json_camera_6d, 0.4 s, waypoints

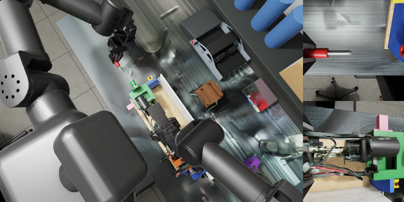R 43 103 860, -18 -9 98, 83 -56 10, 76. L -165 -188 961, -33 48 81, -74 40 -54, 16. Camera 1026, 0 -19 -98
{"right": {"position": [0.043, 0.103, 0.860], "rotation": [-0.535, -0.826, -0.179, 0.825, -0.556, 0.099], "gripper": 0.076}, "left": {"position": [-0.165, -0.188, 0.961], "rotation": [0.587, 0.777, -0.226, -0.740, 0.402, -0.539], "gripper": 0.016}}

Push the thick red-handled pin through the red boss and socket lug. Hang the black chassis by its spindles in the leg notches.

{"right": {"position": [0.041, 0.106, 0.873], "rotation": [-0.534, -0.827, -0.176, 0.825, -0.555, 0.104], "gripper": 0.035}, "left": {"position": [-0.165, -0.188, 0.961], "rotation": [0.587, 0.777, -0.226, -0.740, 0.402, -0.539], "gripper": 0.000}}
